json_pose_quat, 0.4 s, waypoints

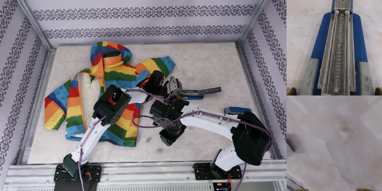R 129 -106 68, -11 1 -99, 70 -71 -8, 33. L 390 -184 11, 4 -93 -38, -100 -5 0, 59. Camera -150 8 953, 49 1 -87, -2 -100 -1
{"right": {"position": [0.129, -0.106, 0.068], "rotation": [0.023, -0.924, -0.380, 0.049], "gripper": 0.033}, "left": {"position": [0.390, -0.184, 0.011], "rotation": [0.387, 0.601, -0.572, 0.402], "gripper": 0.059}}

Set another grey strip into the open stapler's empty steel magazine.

{"right": {"position": [0.104, -0.077, 0.064], "rotation": [0.007, -0.856, -0.516, 0.011], "gripper": 0.032}, "left": {"position": [0.386, -0.183, 0.008], "rotation": [0.388, 0.602, -0.577, 0.394], "gripper": 0.045}}
